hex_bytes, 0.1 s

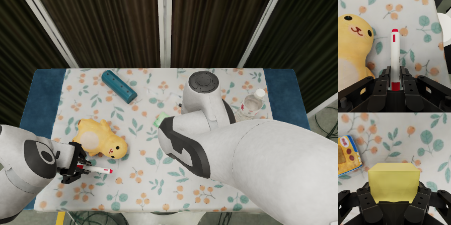R 77 780 272, 0 100 0, -33 0 -94, 64. L -289 805 143, 34 94 -3, -12 1 -99, 16. Camera 876, 0 92 40, 100 0 0

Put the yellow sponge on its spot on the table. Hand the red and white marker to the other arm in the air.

78495B7FE800800800B578E57A67A58197FE7D1FFF
